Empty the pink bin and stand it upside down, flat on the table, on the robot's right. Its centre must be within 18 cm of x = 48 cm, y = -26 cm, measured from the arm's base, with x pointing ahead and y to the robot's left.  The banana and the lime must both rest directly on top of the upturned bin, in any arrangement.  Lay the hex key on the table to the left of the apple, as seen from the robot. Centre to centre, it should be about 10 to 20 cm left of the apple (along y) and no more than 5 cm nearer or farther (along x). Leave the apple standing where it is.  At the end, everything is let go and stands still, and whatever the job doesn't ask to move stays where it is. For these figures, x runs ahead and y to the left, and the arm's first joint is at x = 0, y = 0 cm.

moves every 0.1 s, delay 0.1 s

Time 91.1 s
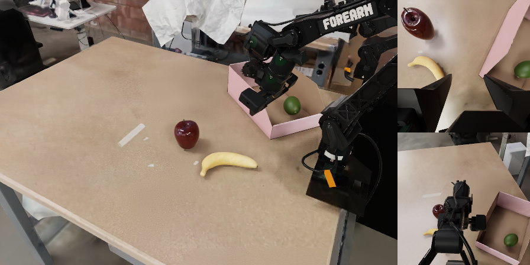C539 R548620427483595525571494570062

R522500522504511499500
R524500524505512499500
R522499523504511499500
R522500523504511499507
R524500525505513499507
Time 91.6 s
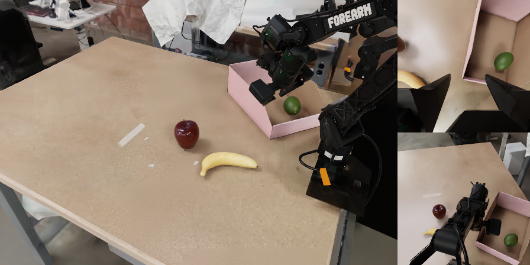C539 R560620439491593535584488554065

R521500522504512499500
R522501522504512499500
R524501525505513499500
R519501520504511499500
R519503519504512499500
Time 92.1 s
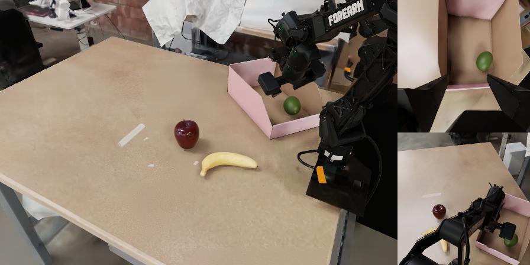C539 R571621451500590543593483534071

R520505520505514499500
R515504515504511499500
R512504512503510499500
R511505512503510499500
R512504513504511499500
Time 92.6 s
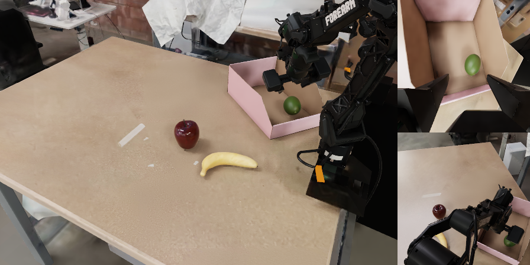C539 R578623458511587548597480515071

R508504508503507499500
R507503506502505500500
R507503506501505500500
R506503505501505500500
R504502505502504499500
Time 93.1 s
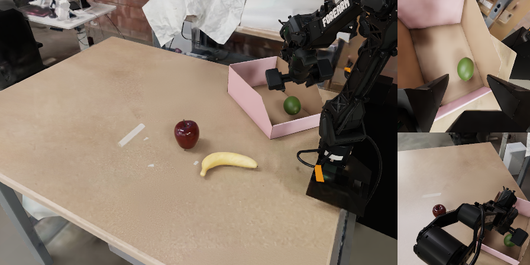C539 R582624462518585550598478502071

R504502504502504499500
R503502503501503500500
R503502503500503500500
R504502503500503500500
R503501503
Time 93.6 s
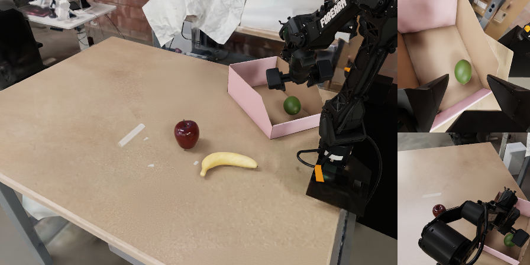C539 R584625464521583551597478496071

hold
hold
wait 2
R500510501500497500505
R501519503500494500505
R502527505500493500500
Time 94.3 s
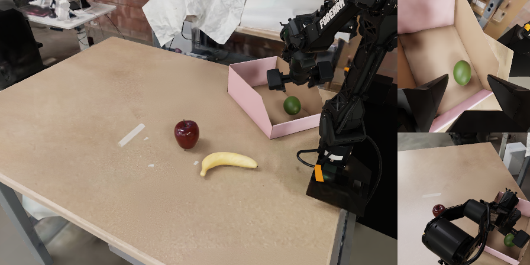C539 R585628465521583551597478496074

R503529507500495500500
R502520505
R501517504
R502518505
R502518505
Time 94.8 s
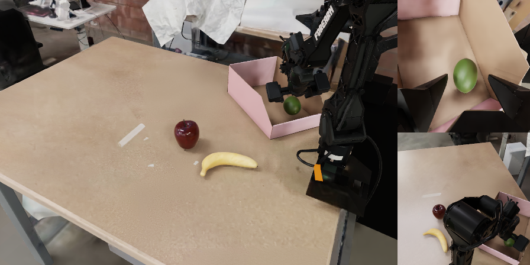C539 R586639468518583552598478502075

R501511503
R501509502
R501510502
R501509503
R501507502
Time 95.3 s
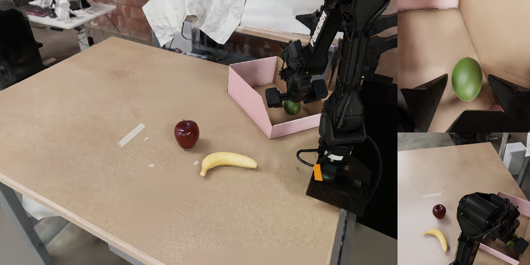C539 R586645469518584552598478502075

R501505502
R500505502
R500505502
R500505501
R501504502
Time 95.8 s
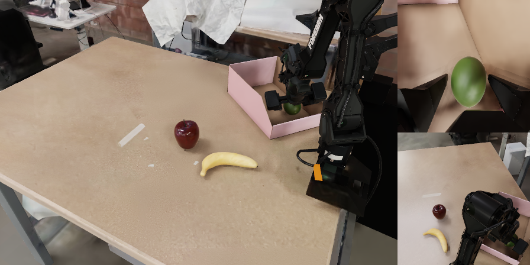C539 R587648470518584552598478502075

R501502501
hold
hold
hold
R500500500501500500494
R500500500501500500494
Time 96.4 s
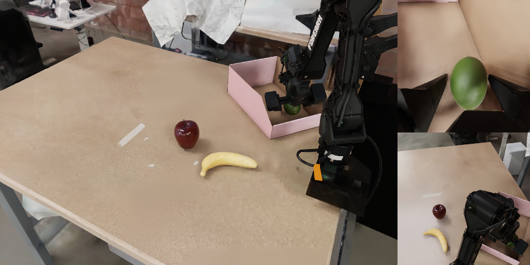C539 R587648470518583552598478502075

R500501499500500500488
R500500500500500500488
R500500500500500500488
R500500500500500500488
R500500500500500500488
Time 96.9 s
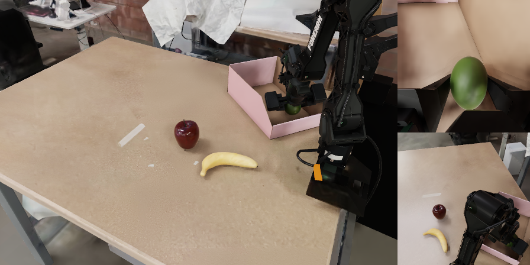C539 R587649470518583553598478502058

R500500500500500500494
R500500500500500500494
R500500500500500500494
R500500501500500500504
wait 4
R500497499
R499494498
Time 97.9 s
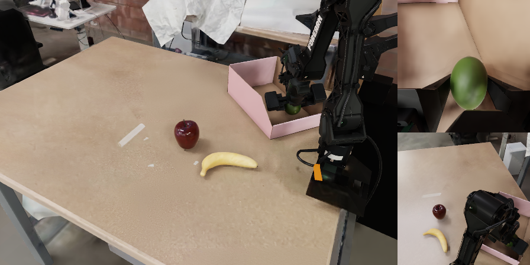C539 R587648470518583552598478502057

R499492497
R499492497
R500495498
hold
hold
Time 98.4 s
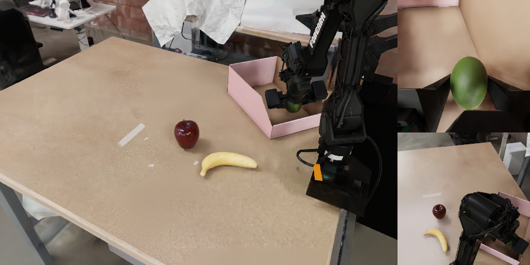C539 R586646469517583552598478502057

hold
R499488497
R498477493
R497470490
R497467489
R493465489500496500500
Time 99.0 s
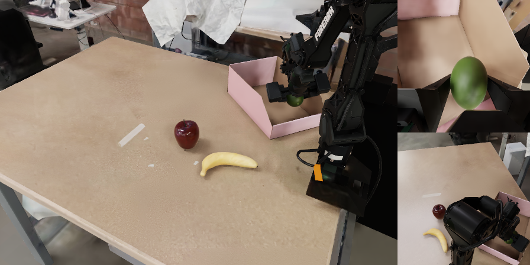C539 R586636467517583552598478502057

R490464489500491500500
R486469489500485500500
R483474490500482500500
R481478490500480500500
R480479491500480500500
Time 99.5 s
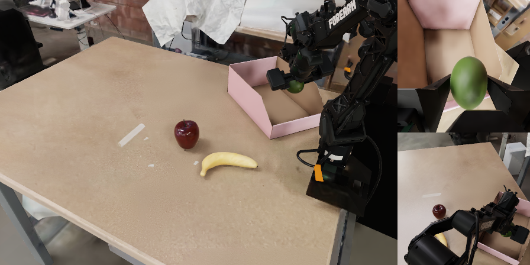C539 R579621462506583555595479522057

R479482490500479500500
R478484489500479500500
R475488487500480500500
R472491486500480500500
R469496484500480500500
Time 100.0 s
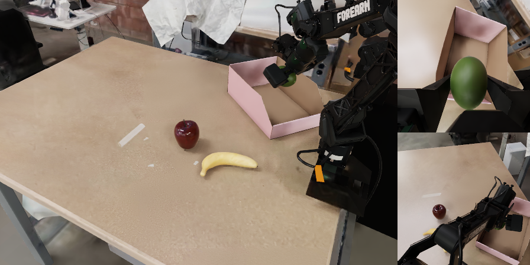C539 R568613456486583553582479554057

R467498483500480500500
R467500482500480500500
R466500482500480500500
R479501489499488500500
R480501489500488500500
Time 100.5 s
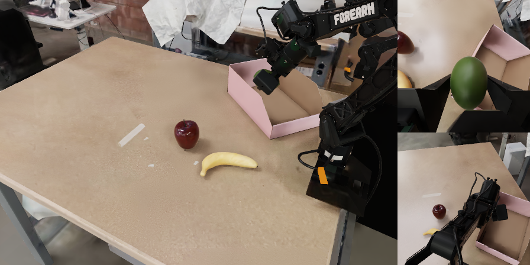C539 R553612448469583546560480578057

R474503486500484500500
R468508482499480500500
R469512483500479500500
R472519484500480500500
R474523485500481500500
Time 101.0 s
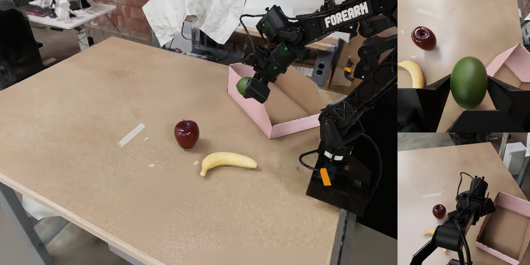C539 R539616441457584534535480592057

R484516491500488500500
R488520493500489499500
R486527493500487500500
R486529492500487500500
R487529492500487500500
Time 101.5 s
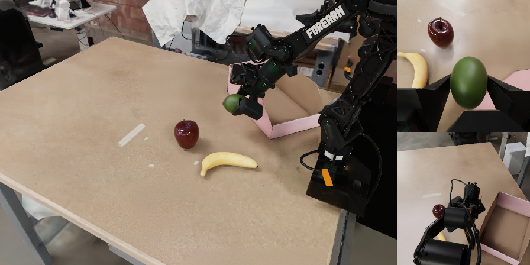C539 R531627436450584523511480597057

R488533492500487500500
R488532492500488500500
R491532494500491500500
R493533496500493500500
R498528498500496500500
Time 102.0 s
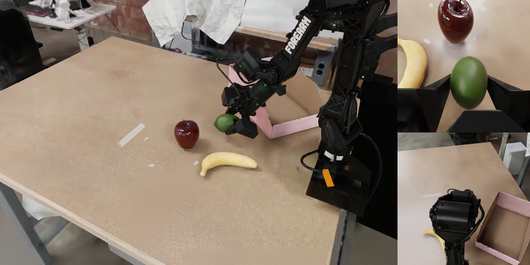C539 R526643433447584513493481598057

R500521498
R500510499500500500522
R500503499499500500522
R500500500499500500515
hold
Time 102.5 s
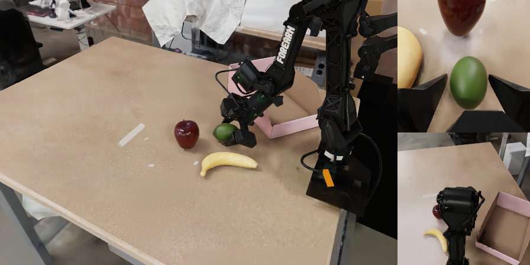C539 R525649432446583511491481598077

hold
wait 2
R502493500
R503486499
R504477499
R504472499
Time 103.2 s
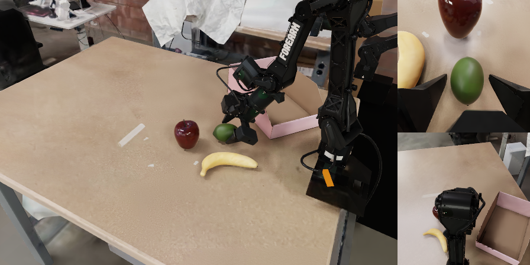C539 R526646432446584511491482598078

R504471499
R504473499
R503485499
R500494500
hold
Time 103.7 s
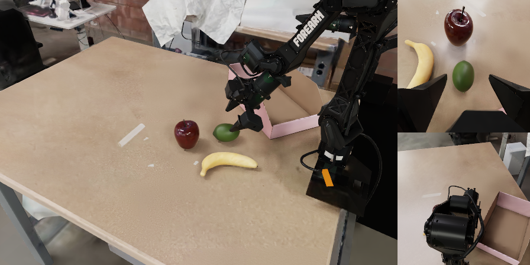C539 R528635432446584511491482598078

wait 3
R505490503498499500500
R510479506495498500500
R516466511492496501500
R521459513489495502500
R525465515489495502482
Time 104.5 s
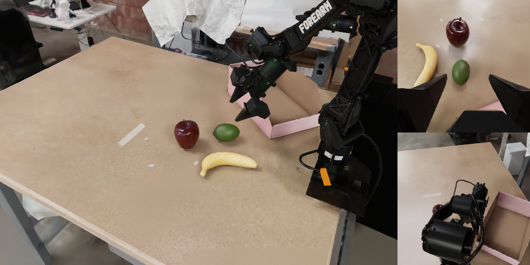C539 R532625435445584502488490599078

R527477515490495501483
R522487513492496501489
R523492515493496501480
R527496517492496501481
R531498518492496501471
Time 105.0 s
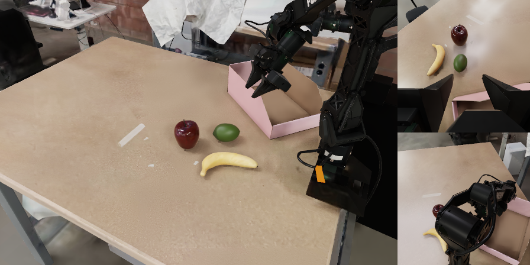C539 R544616443443581484481505598049

R530499517492496501481
R530501518492496501472
R530502518491496501482
R520502512494498501491
R518510511494497501492
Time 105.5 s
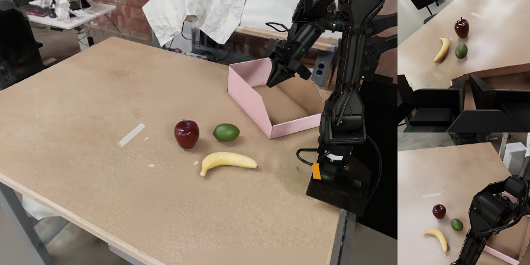C539 R559616451443576469474519595007

R520518512492496501493
R525521514490495501500
R515526508493496501500
R506528503495498501500
R502527500496499501500
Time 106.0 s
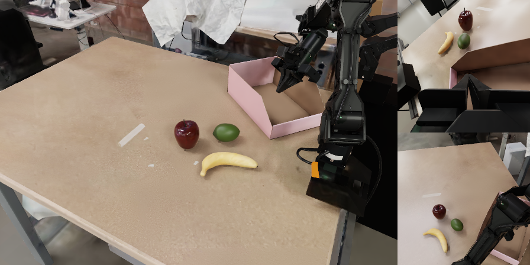C539 R567626456444570456468530590000

R501520500
R499515499
R497513498
R497511497
R497509497
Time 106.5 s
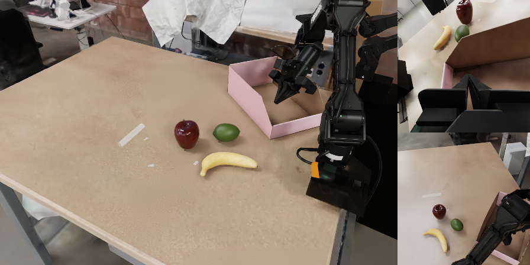C539 R567635455443569455467531589000

R498507498
R498507498
R497508497
R497508496
R497508495
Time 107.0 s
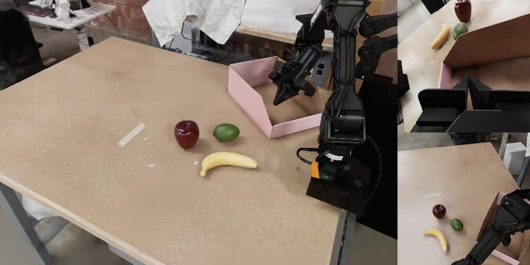C539 R567636456443570456467529590000

R497509495
R497508495
R498506496
R498505496
R498504496
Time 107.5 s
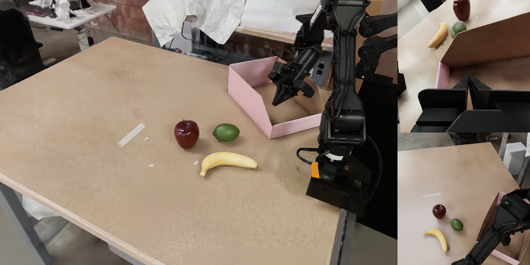C539 R566637456443571458467528590000

R498504495
R498504495
R498503497
R499503498
R499503497
R498503497
R498503497
R498503497
R499502496
R499502496
R499503497
R499503497
R499502497
R492510492
R485518486
R479524482
R500500500500500500500
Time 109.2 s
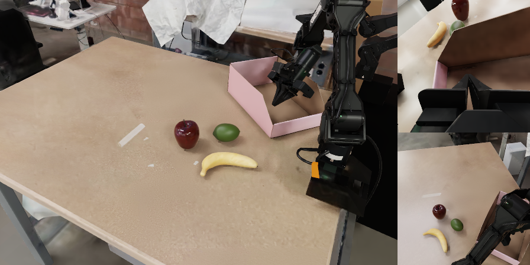C539 R566638457444572459468526591000

R500500500500500500500
R499502489492500501500
R500500496496501501500
R502499498
R504496500
